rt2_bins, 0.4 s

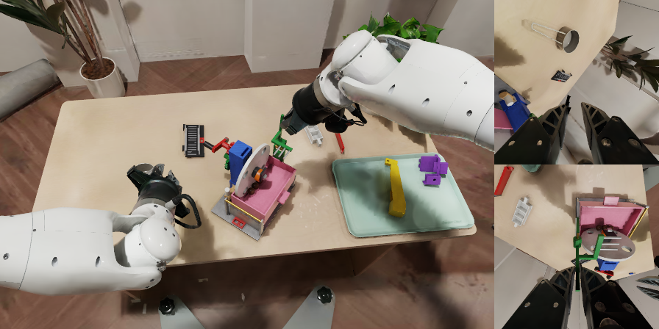R 554 -88 250, 29 41 -86, -81 59 0, 5. L 465 178 201, 89 5 -46, 33 63 70, 19. Camera 83 16 816, 53 -2 -85, -5 -100 0

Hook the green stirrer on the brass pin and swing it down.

0 128 130 123 128 128 128 255 128 128 128 128 128 128 195
